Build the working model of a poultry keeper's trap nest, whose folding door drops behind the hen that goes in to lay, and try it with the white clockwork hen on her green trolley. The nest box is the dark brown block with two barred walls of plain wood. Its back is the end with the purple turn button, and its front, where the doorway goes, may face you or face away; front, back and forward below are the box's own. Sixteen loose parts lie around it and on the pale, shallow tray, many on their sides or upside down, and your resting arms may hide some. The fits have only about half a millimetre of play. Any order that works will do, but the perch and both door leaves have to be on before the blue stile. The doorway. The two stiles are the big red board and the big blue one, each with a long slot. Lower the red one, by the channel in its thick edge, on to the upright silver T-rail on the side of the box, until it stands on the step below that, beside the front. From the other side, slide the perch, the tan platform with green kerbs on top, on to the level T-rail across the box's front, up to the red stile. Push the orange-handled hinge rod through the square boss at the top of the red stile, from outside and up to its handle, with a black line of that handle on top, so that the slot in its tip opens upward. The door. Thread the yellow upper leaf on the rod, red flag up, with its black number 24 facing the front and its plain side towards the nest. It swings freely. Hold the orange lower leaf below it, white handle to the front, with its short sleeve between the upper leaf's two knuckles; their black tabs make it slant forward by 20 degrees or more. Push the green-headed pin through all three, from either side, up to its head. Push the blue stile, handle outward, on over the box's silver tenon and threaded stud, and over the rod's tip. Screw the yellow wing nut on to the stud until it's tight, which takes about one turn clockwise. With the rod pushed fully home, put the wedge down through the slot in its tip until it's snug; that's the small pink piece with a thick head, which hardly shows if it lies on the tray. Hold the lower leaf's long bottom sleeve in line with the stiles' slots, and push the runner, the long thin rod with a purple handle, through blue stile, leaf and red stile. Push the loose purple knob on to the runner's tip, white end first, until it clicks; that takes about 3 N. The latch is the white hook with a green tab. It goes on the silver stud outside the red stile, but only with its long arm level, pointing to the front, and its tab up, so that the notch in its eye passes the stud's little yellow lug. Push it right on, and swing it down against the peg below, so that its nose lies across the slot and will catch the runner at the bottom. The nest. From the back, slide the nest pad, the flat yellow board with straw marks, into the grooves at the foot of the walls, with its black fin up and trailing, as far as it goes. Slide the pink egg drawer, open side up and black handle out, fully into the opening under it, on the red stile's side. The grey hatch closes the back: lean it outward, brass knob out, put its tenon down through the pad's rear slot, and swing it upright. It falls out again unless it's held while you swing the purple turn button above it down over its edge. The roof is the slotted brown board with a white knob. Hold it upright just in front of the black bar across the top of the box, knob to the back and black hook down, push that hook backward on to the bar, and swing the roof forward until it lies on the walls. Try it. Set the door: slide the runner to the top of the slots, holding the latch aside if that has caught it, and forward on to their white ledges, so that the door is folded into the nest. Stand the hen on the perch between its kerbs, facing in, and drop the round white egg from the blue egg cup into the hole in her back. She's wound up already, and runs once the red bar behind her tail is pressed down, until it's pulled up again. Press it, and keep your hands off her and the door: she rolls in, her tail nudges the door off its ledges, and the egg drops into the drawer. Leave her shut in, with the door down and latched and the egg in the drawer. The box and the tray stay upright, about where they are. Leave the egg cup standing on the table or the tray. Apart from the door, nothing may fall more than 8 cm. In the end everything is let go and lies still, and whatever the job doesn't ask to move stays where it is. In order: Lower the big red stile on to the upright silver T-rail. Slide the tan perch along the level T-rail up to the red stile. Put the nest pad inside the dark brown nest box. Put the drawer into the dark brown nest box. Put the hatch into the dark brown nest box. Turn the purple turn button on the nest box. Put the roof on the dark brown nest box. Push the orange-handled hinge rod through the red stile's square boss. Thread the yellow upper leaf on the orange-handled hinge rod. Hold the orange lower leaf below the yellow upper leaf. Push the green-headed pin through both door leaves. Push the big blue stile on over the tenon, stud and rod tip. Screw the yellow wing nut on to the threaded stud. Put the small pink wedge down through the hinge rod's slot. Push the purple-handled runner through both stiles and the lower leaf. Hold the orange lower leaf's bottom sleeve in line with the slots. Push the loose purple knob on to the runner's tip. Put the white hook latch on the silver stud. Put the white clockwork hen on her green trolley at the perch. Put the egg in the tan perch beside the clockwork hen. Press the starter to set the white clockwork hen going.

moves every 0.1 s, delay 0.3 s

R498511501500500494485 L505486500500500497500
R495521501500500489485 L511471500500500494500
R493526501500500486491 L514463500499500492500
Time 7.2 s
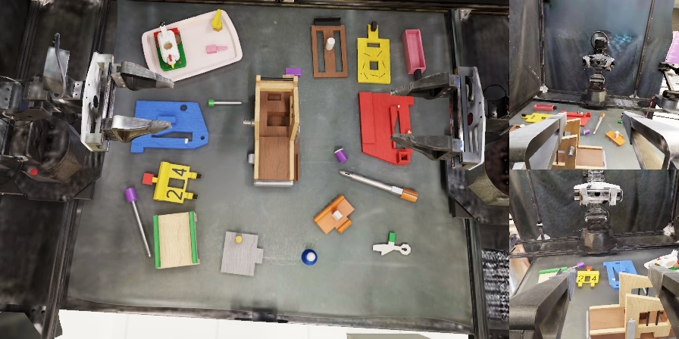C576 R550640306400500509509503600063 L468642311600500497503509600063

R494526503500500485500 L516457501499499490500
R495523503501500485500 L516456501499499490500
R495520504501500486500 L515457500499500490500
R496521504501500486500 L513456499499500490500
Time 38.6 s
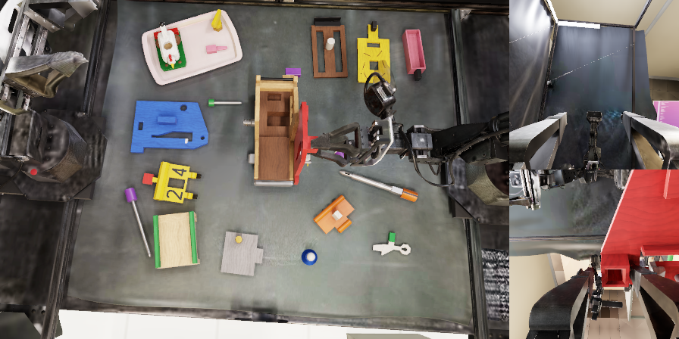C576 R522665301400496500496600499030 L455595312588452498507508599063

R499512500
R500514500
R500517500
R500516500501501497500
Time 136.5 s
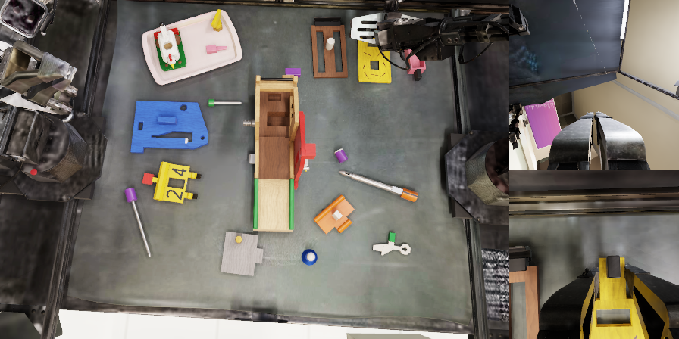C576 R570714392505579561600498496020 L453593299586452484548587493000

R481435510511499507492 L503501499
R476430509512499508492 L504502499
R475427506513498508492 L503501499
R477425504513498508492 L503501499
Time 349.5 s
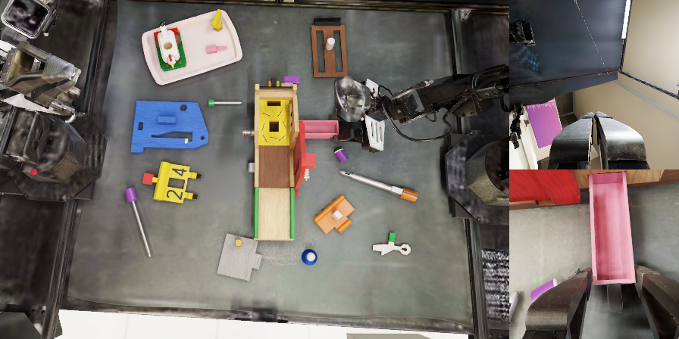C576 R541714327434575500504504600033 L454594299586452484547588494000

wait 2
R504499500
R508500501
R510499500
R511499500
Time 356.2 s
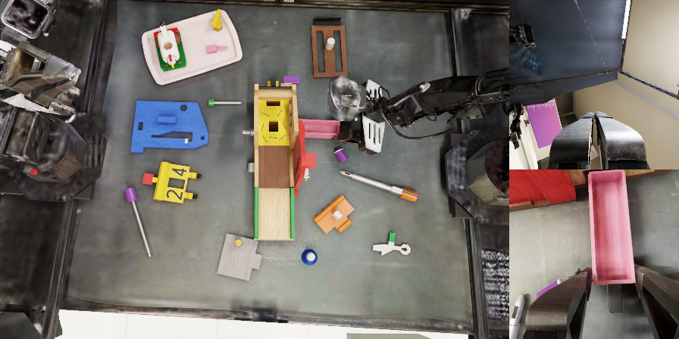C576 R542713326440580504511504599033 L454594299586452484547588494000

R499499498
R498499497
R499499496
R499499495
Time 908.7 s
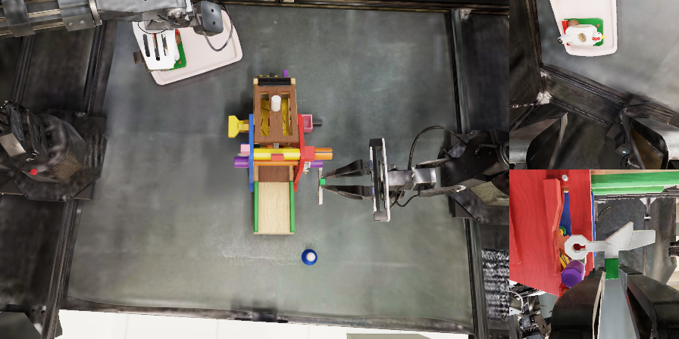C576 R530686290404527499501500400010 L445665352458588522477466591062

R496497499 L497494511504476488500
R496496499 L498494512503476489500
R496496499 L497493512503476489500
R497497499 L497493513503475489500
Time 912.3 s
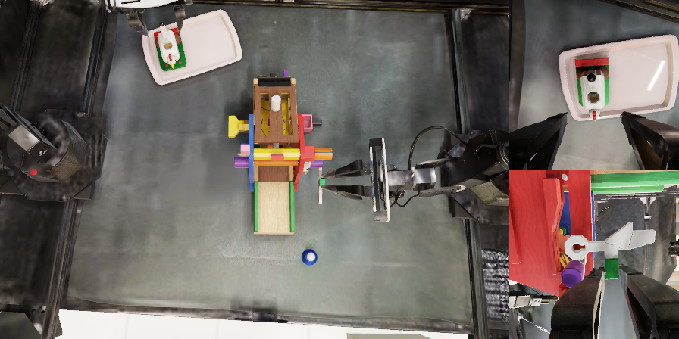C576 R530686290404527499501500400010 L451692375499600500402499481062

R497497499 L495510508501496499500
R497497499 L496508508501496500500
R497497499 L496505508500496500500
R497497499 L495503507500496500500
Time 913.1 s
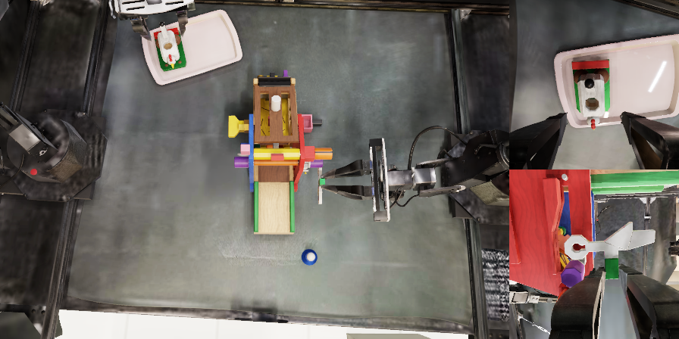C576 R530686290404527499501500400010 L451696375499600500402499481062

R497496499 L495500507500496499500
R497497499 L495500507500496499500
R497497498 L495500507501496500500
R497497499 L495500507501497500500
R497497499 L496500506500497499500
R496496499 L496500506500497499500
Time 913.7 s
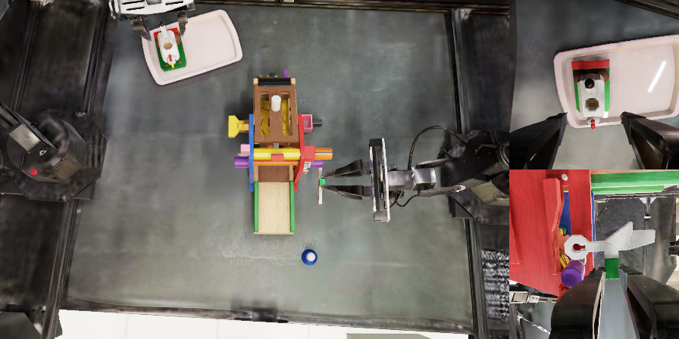C576 R530686290404527499501500400010 L451696376499600500402499480062

R497497499 L496500506500496499500
R497497499 L495500507501496500500
R496496499 L495500507501497500500
R497497499 L496500506501497500500
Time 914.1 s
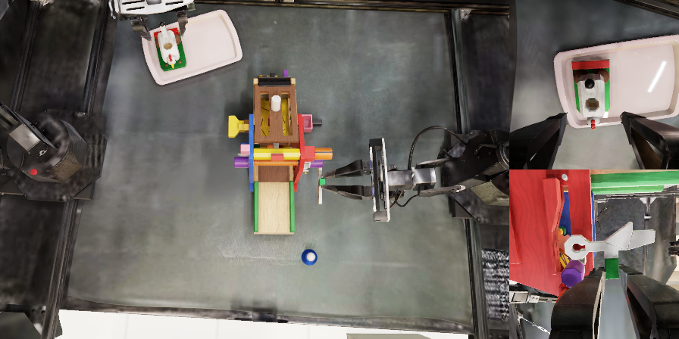C576 R530686290404527499501500400010 L451696375499600500402499480062

R497497499 L496500507500496499500
R497497499 L496500506500496499500
R497496499 L496500506500496499500
R497497499 L496500506500496499500
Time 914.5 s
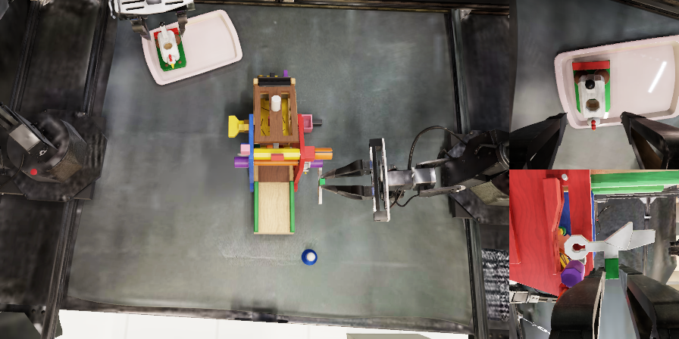C576 R530686290404527499501500400010 L451696376499600501402499480062

R497497499 L496500506501497500500
R497497499 L495500506501497500500
R497497499 L495500507501497500500
R497497499 L495500507500496499500
R497497499 L495500506500496499500
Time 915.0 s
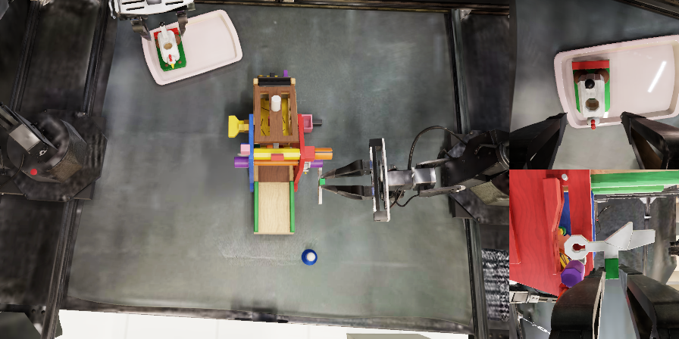C576 R530686290404527499501500400010 L451696376499600501402499480062

R497497499 L496500506500496499500
R498498499 L495501506500497500500
R498498499 L496500506501497500500
R498498499 L496500506501497500500
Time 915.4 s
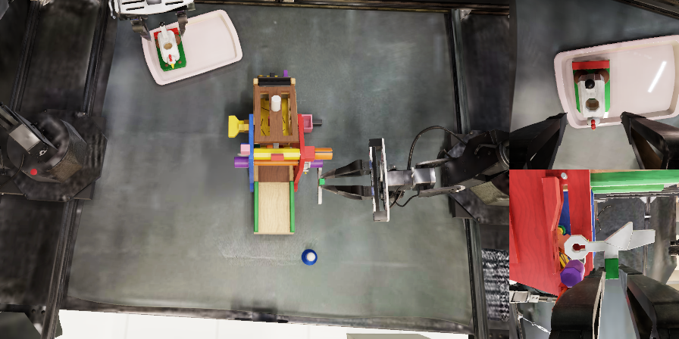C576 R530686290404526499501500400010 L451696376499600500402499480062

R497498499 L495504507501496499500
R495498499499500501491 L495508507500496499500
R494498499498500502491 L494511507500495499500
R494498500 L494512507500495499500
R493498501 L493513507500495499500
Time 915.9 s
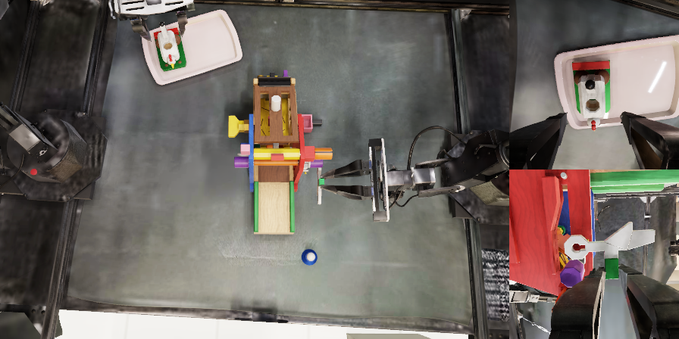C576 R530686289404526499501500400010 L451697376499600501402499480062

R493498501499499502491 L493513508500495500500
R493497500 L494513507500495500500
R494497500 L494513507500496500500
R494497500 L494512506500496499500
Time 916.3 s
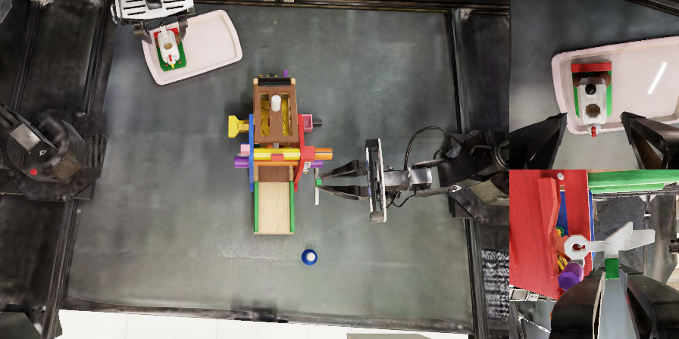C576 R528686289403525498501498400010 L450701376500600500402500479062

R494497501 L494512507500496500500
R496497501 L494508507500496500500
R496498500 L494508507500496500500
R496498500 L494508507501496499500
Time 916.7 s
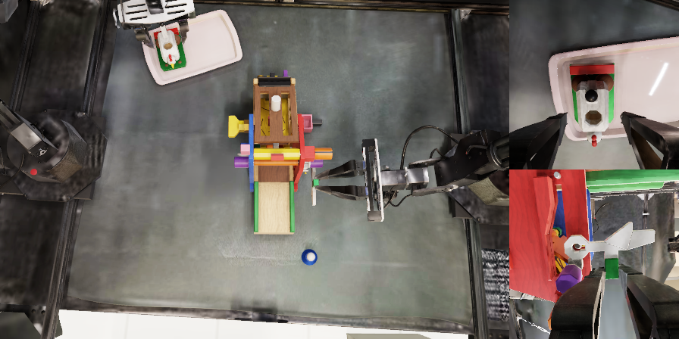C576 R527686289403525497502498400010 L450705376499600500402500479062

R496498500 L495508506501496499500
R497499500 L494508506500496500500
R498498500 L494507506500496500500
R498498500 L495506506500496500500
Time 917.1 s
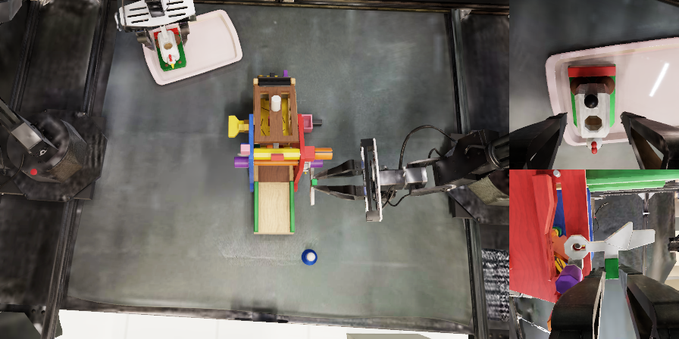C576 R526686289403525498502498400010 L450707376500600501402500479062

R498498501 L495506507500496500500
R497498500 L495504507500496500500
R497498501 L494503506501496499500
R498498500 L494502506501496499500
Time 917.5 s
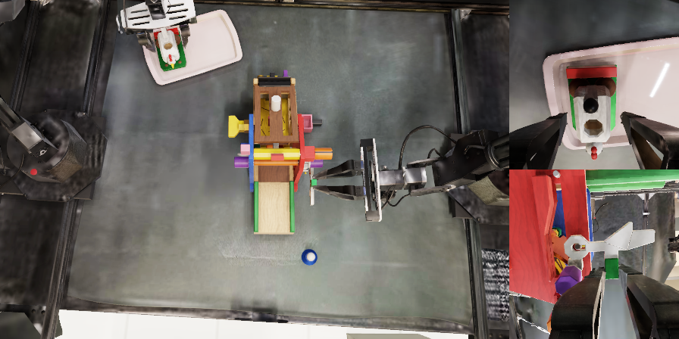C576 R526686289403525497502498400010 L450709376499600500402499479062

R498498500 L494501506501496500500
R498498500 L495499507501496500500
R498498500 L495499507500496499500
R498498500 L495499507500496499500
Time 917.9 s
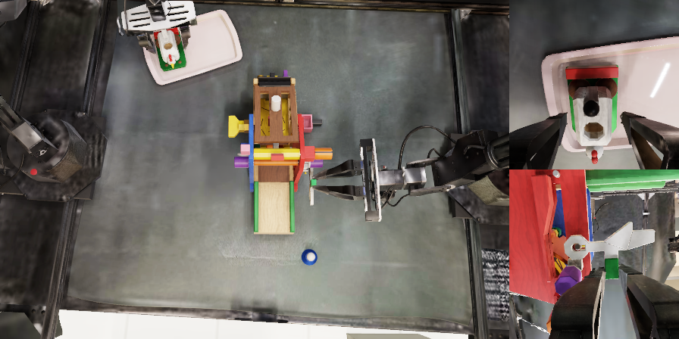C576 R526686289403525497502498400010 L450710376499600500402499479062

R498498500 L496499507500496499500
R497497500 L496500507501497499500
R498498500 L496499507501497499500
R498498500 L496499507501497500500
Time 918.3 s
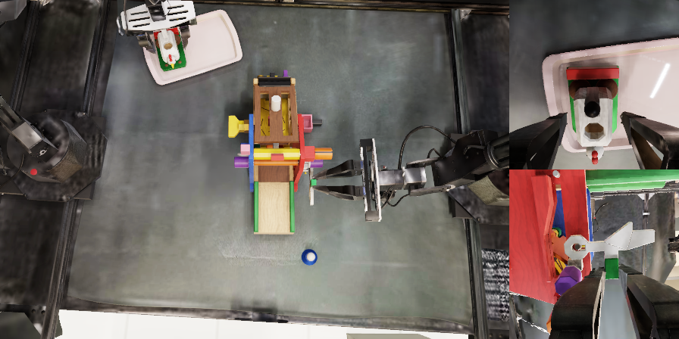C576 R526686289403525497502498400010 L450710376499600500402499478062

R498497501 L495499507501497500500
R498498500 L496500506500497499500
R498498500 L496499507500496499500
R498498500 L496499507501496499500
R498497501 L496499507501496499500
R498497501 L496499507501497499500
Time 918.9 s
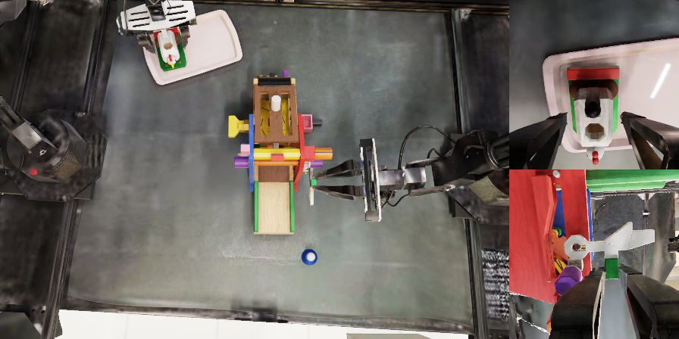C576 R526686289403525497502498400010 L450710376499600500402499479062

R498497501 L495500506500497500500
R498498500 L496499507501496500500
R498498500 L496499507501496499500
R498498500 L496499507501497499500
R498498500 L496500506500497499500
R498499500 L496499506500496499500
R499498500 L496499507501496499500
L496500507501496500500
L496499507501497500500
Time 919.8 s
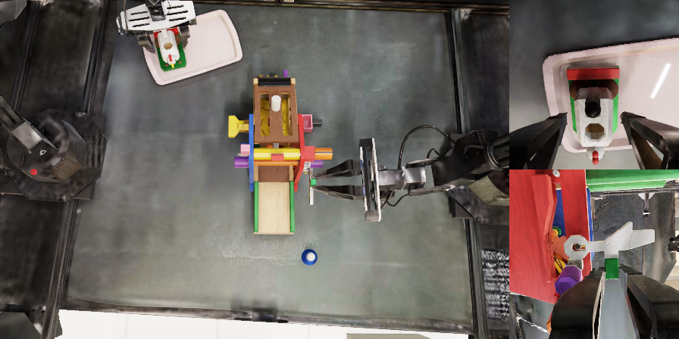C576 R526686289403524498502498400010 L450710376499600500402499479062

L496499507501496499500
L496499507500496499500
L496500506500496499500
R498499500 L496499506500497499500
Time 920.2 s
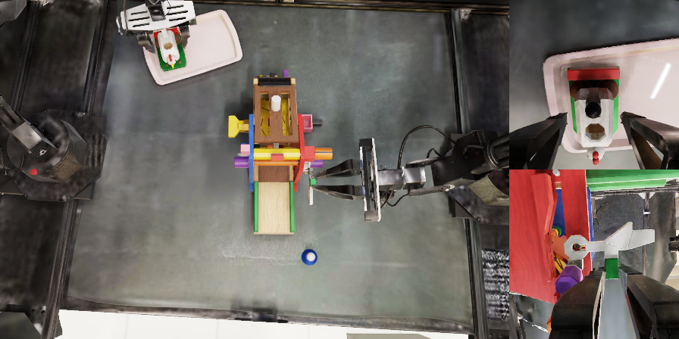C576 R526686290403524498502498400010 L450710376499600500402499479062

R497498500499500500491 L496499507501497499500
R497500500 L496499507501497499500
R497499501 L496499507501496499500
R497500501 L496499507501496500500
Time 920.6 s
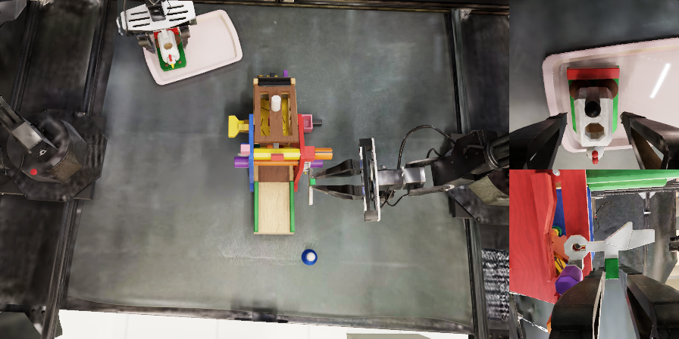C576 R526686289403525498502497400010 L450710376499600500402499478062

R496501501500500499491 L496500507501497500500
R496501501 L496499507500496499500
R496501501 L496499506500496499500
R496500501 L496499507501497499500
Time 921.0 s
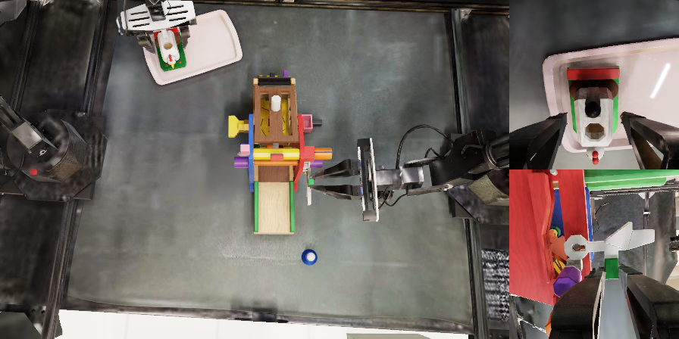C576 R525686289403525497502497400010 L450710376499600500402499479062

R496500501 L496500507501497499500
R496501501 L497499507501497499500
R496501501 L496499507501497499500
R495500501 L496499506500497499500
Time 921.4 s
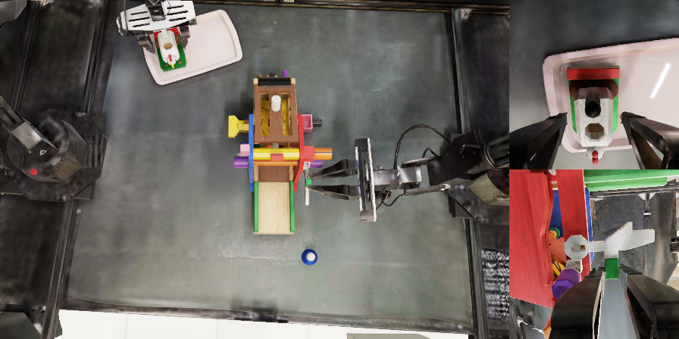C576 R524686289403525497502497400010 L450710376499600500402499478062

R496500501 L495499506500497500500
R496500501 L496499507501496500500
R495500501 L496499507501496499500
R496500501 L496499507501497499500
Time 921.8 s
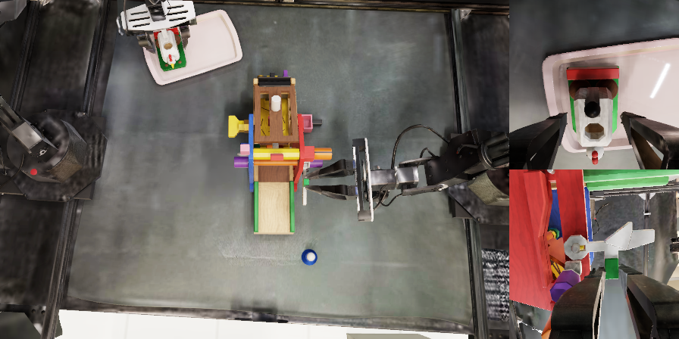C576 R523686289403525497502497400010 L450710376499600500402499479062

R498500501 L496499507501497499500
L496500506500497499500
R500500500 L497499507501496499500
R500500500 L496499507501496499500
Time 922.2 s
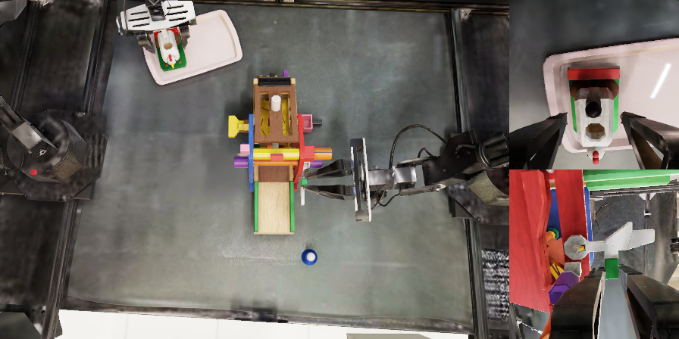C576 R522686289403525497502497400010 L450710376499600500402499479062

L496499507501496499500
L496499507501496499500
R500501500504500500506 L496499506500496499500
R501503499508500499500 L496499506500496499500
R501504499511500499500 L496499507501497500500
R500504498511500500500 L496499507501497499500
R500506498515500500500 L496499507501497499500
R500506497519500499500 L496499507501496499500
R500508497522500499500 L496499506500496499500
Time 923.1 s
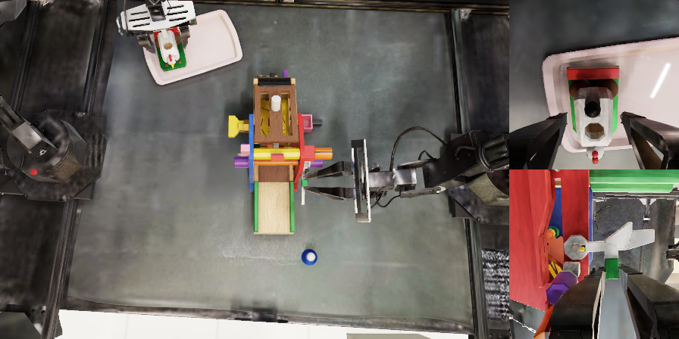C576 R522687289403526500502508400010 L450710376499600500402499479062

R500508497522500499500 L496500507500496499500
R500508498522500499500 L496499507501496499500
R499508497522500499500 L496499507501497500500
R500509498522500499500 L495499507501497500500
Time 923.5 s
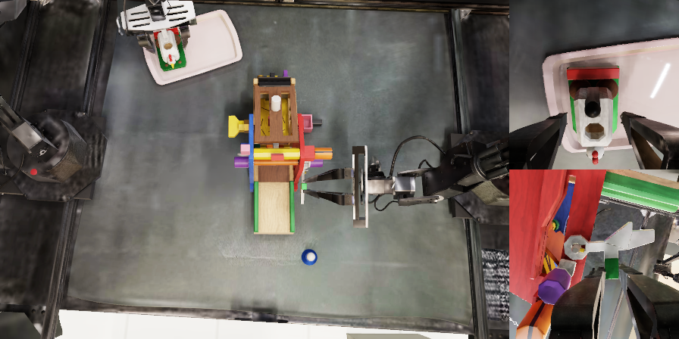C576 R522689288403525506503533406010 L450710376499600500402499478062

R500509498522500499500 L496499507501497499500
R500508499522500499500 L496499507501496499500
R500509499522500499500 L496499507500496499500
R500509499523500499500 L496500506500496499500
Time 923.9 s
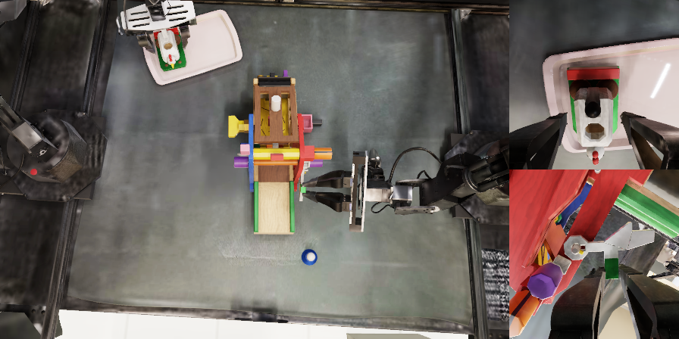C576 R522692288403523512503557418010 L450710376499600500402499479062

R501510500523499499500 L496499507501496499500
R501509500523499499500 L496499507501497499500
R501509501523499499500 L495500506500497500500
R501509502523500498500 L496499507501496500500
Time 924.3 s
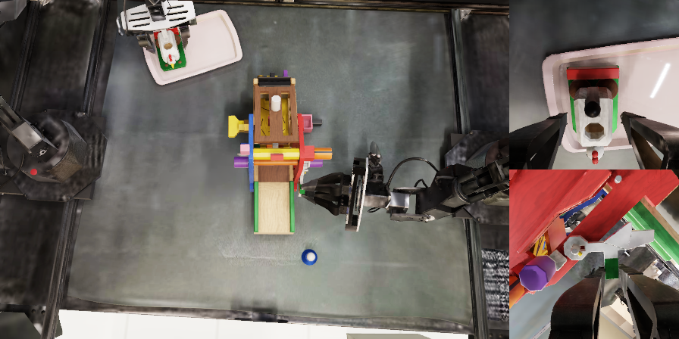C576 R522694288403519518503577437010 L450710376499600500402499478062

R501509501523500498500 L496500507501497499500
R501509502523499498500 L496499507501496499500
R502509502523499498500 L496500506500496499500
R501507500515499499500 L496499507500497499500
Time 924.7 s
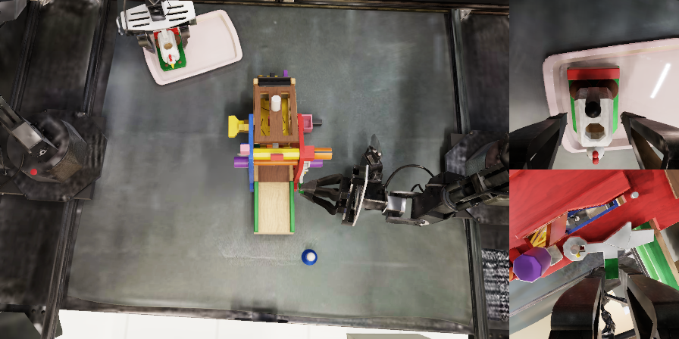C576 R522697290403513522503592460010 L450710376499600500402499479062

R501505500507499499500 L496499506500496499500
R501504498503499499500 L496499507501497500500
R501503498 L495500507501496500500
R502504498502499498500 L496499507501496499500
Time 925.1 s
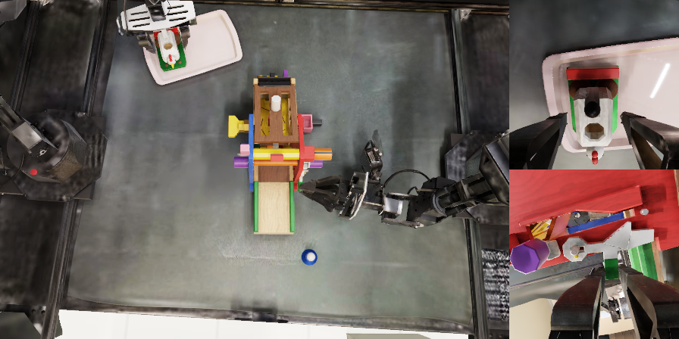C576 R522698290403508524503597477010 L450710376499600500402500479062

R501503498502499498500 L496499507501496499500
R501503498 L496499506500496499500
R501503498 L496499506500496499500
R501504498 L496499507501496499500
